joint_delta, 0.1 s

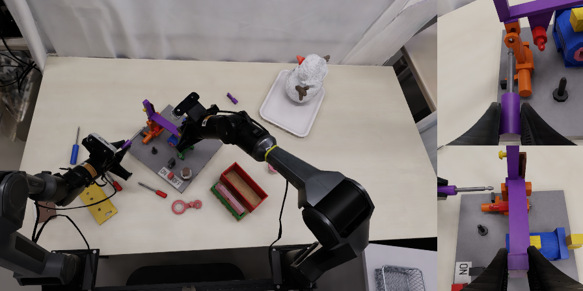R joints 38 104 -73 22 29 -30, 355 18 182, 38 50 -78, 79 -62 -1, 15. L joints -2 104 -18 37 -52 2, 334 197 86, 74 -46 -49, -60 -78 -18, 16. Camera -3 0 859, 41 -11 -91, -2 -99 11

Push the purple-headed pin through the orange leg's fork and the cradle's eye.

R510533430436564563485 L500500500500500500484
